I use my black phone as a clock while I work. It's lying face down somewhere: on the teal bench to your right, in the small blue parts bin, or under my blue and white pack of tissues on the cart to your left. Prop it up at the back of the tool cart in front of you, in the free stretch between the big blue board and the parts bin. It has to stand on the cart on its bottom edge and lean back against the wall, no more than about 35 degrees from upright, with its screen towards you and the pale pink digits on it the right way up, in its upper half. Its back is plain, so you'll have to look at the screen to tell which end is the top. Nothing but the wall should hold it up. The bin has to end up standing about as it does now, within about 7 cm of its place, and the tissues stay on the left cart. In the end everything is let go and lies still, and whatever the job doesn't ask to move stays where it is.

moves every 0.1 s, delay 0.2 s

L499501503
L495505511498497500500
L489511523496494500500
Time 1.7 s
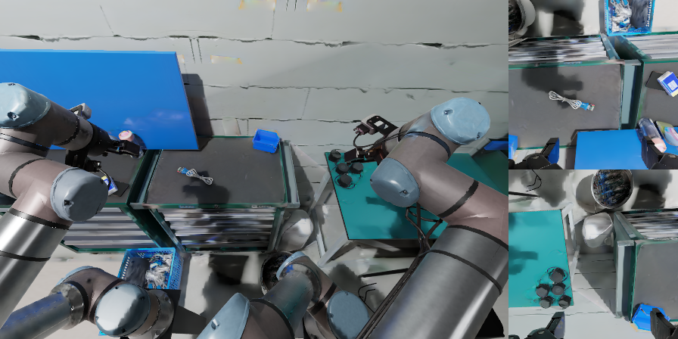C552 R583622356501588547400501501088 L401623360500588548400498502088

L481520537493490499500
L469530552491486499500
L456544564488482498500
L440560574486478497500
L424576578484475496500
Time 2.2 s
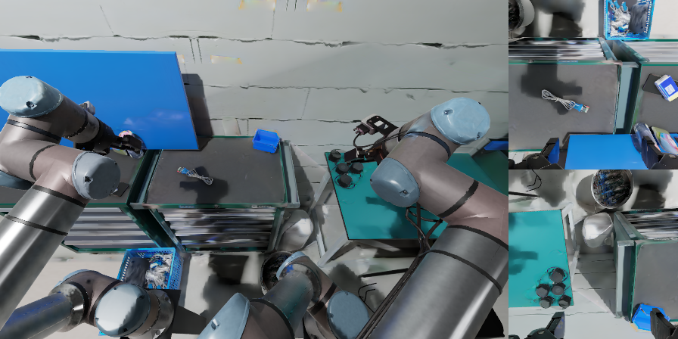C552 R583622356501588547400501501088 L396628370496591542400498494088

L436564560488480497500
L423577558487479496500
L411591552487477495500
L426575539489482495500
L412592535488480494500
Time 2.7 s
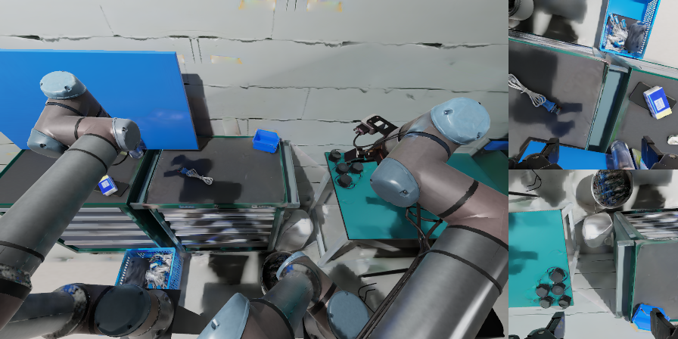C552 R583622356501588547400501501088 L378647389491596528404499473088

L402605527488478493500
L421586519490482494500
L412599511490481494500
L409606501490481493500
L428585498492485495500
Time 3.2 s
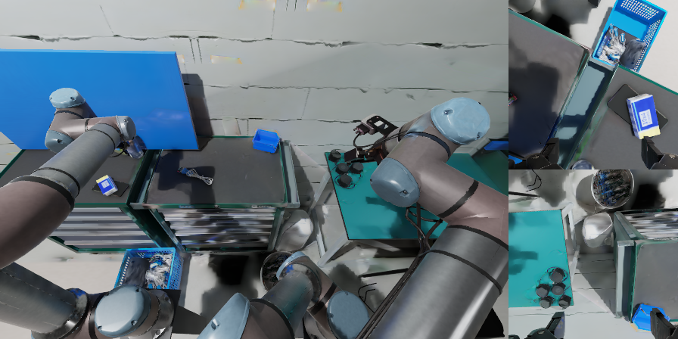C552 R583622356501588547400501501088 L352674400492599513411499454088

L427590491493484494500
L432586486493485494500
L438581484494486494500
L450566485495489495500
L466545489497492497500
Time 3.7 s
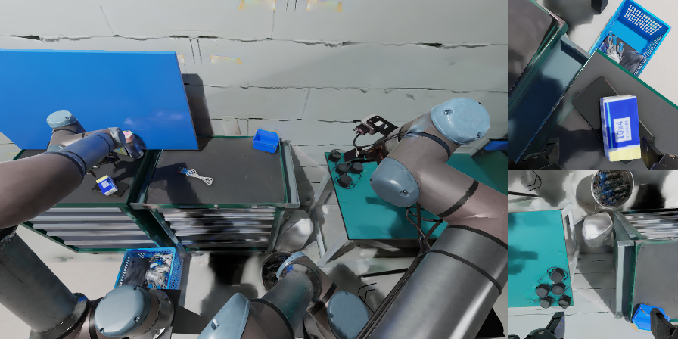C552 R583622356501588547400501501088 L329702399497600504421500439088

L480527493498496498500
L490514497
L495507499
L497503500
L498502501
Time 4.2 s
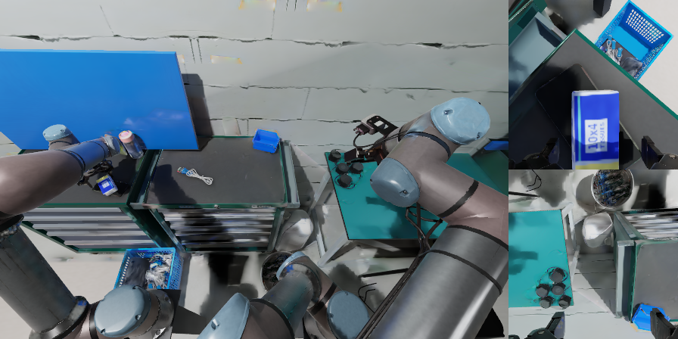C552 R583622356501588547400501501088 L319715396500600500425500433088

L499501501
hold
hold
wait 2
L503501499500500500489
L505502498500500501489
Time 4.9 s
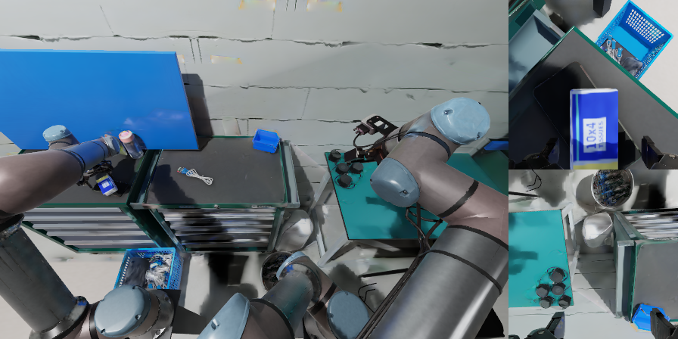C552 R583622356501588547400501501088 L319716396500600500425500433088

L507503498500500501489
L508504497
L508503497
L507503497
L506503497
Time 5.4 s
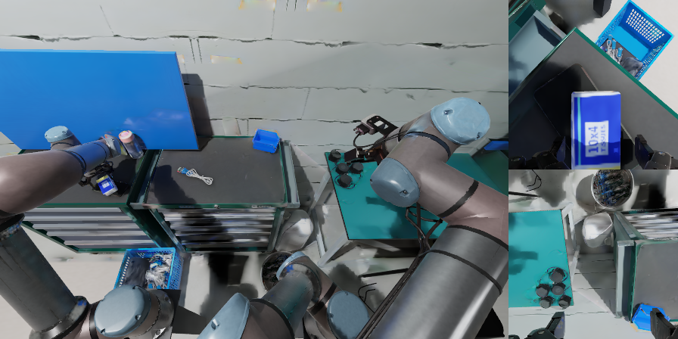C552 R583622356501588547400501501088 L320717396500600500425500433077

L505503498
L503503499
L502503499
L501504499
L501504499
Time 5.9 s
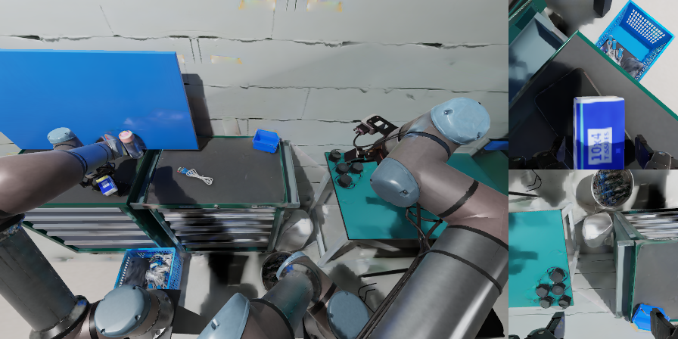C552 R583622356501588547400501501088 L322718395500600500425500433077

L501505499
L501506499
L501506499
L501505499
L501505499
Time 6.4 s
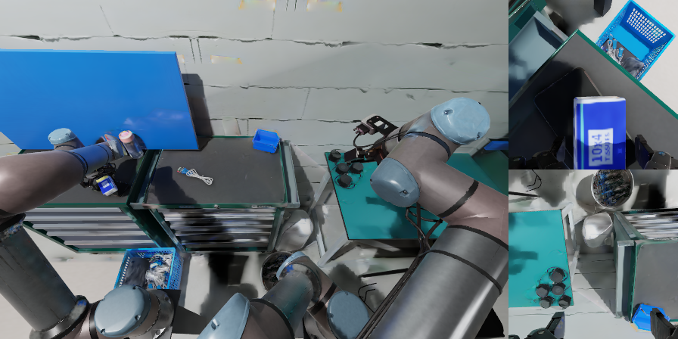C552 R583622356501588547400501501088 L322719395500600500425500433077

L501505499
L501505499
L501506499
L501505499
L501504499
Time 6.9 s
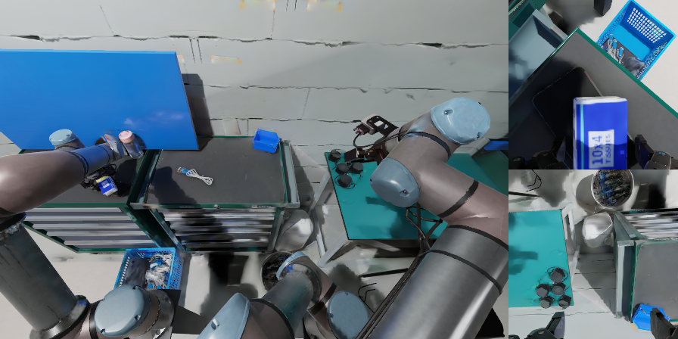C552 R583622356501588547400501501088 L322720395500600500425500433077

L501503498
L501502498
hold
hold
hold
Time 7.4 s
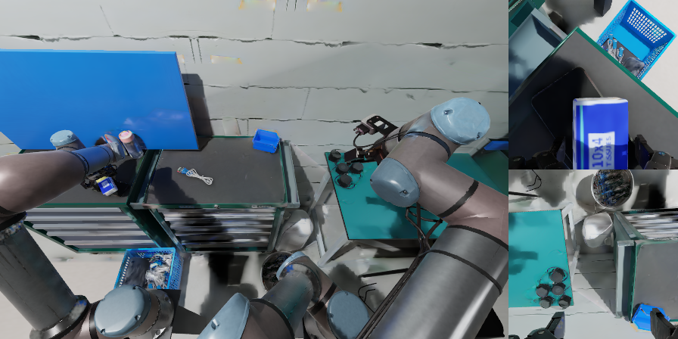C552 R583622356501588547400501501088 L322721395499600500425500433077

hold
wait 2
L499499501501500500460
L499499501501500500460
L499498501501500500460
hold
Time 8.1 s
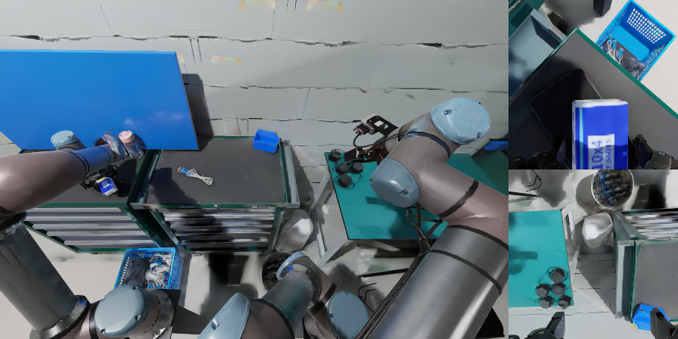C552 R583622356501588547400501501088 L322721395499600500425499433077

L500498500500500500460
L500499500500500500460
L500499500500500500460
L500500500500500500460
hold
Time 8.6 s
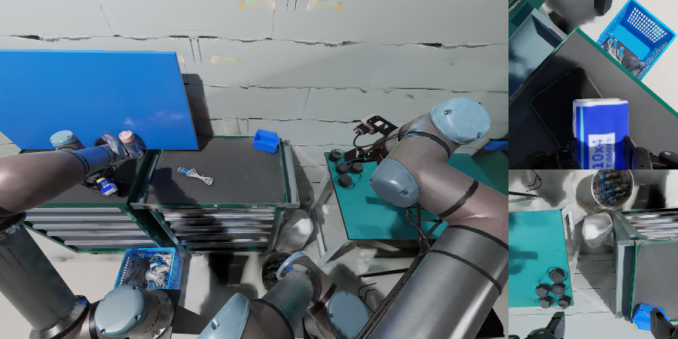C552 R583622356501588547400501501088 L322721395499600500425500433049

L498489509
L496477519499500499490
L496477519
L498482516
L499490510
L500496506
L500499503
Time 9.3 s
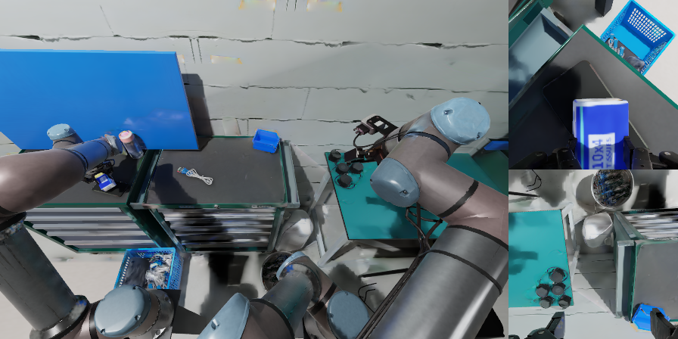C552 R583622356501588547400501501088 L321716399500600500425500433049

L501501502
hold
hold
hold
hold
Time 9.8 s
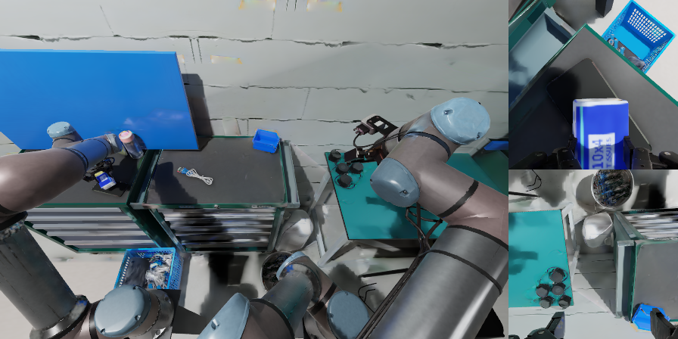C552 R583622356501588547400501501088 L321715400500600499425500433049

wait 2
L499500502500498500490
L497501510500493500490
L495503521500485500490
L493504534500477500490
L491507545500470500490
L491508551500466500490
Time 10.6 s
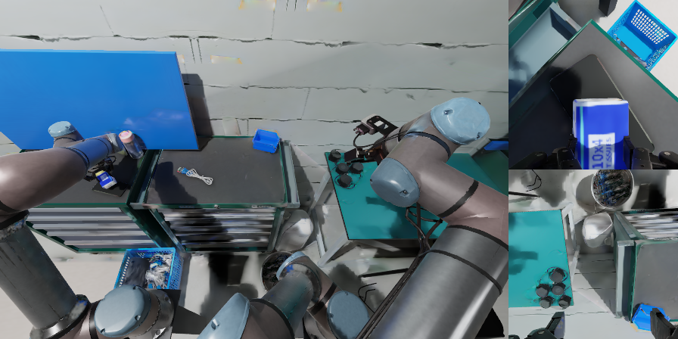C552 R583622356501588547400501501088 L321715402500600500429500429049

L491510554500463500490
L492511552500464500490
L493510546500468500490
L495508535500475500490
L497505523500484500490
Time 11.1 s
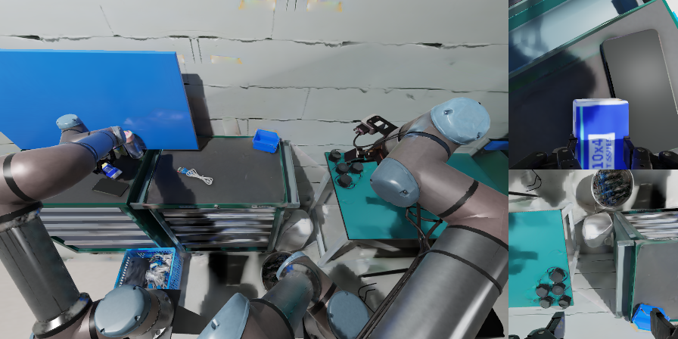C552 R583622356501588547400501501088 L318718417500600500458500409049

L498503513500490500490
L499501507500495500490
L499501503
L500500502
hold
